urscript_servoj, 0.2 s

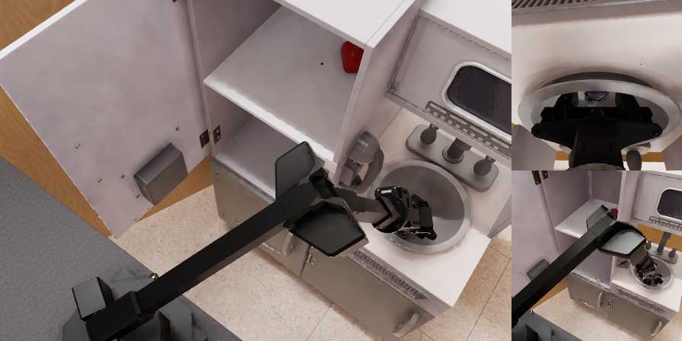R joints -27 64 -13 28 16 -47, 436 -192 64, 46 -8 -88, 10 99 -3, 47. Camera 25 -172 827, 38 29 -88, 61 -80 0
servoj([-0.4701, 1.1243, -0.2276, 0.4888, 0.2824, -0.8149])
rq_move(43)

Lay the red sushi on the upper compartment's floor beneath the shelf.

servoj([-0.4726, 1.0966, -0.2023, 0.4895, 0.2821, -0.8192])
rq_move(42)
